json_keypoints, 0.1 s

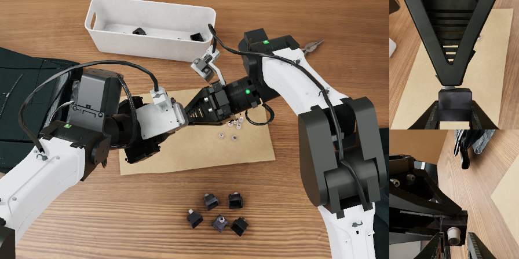R 385 32 135, -30 92 -26, 35 -15 -92, 22. L 371 65 132, 41 -59 -70, -91 -36 -23, 25. Camera 6 -7 910, 42 2 -91, 1 -100 -2
{"right": {"points": [421.4, -78.2, 166.2, 377.9, 34.9, 154.1, 392.7, 28.5, 115.0]}, "left": {"points": [322.0, 136.0, 215.4, 350.5, 57.3, 126.5, 391.6, 73.4, 136.9]}}

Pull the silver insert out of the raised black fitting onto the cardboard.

{"right": {"points": [421.4, -78.2, 166.3, 381.8, 33.3, 143.8, 388.8, 30.2, 125.3]}, "left": {"points": [322.0, 136.0, 215.4, 361.9, 61.8, 129.3, 380.2, 69.0, 134.0]}}
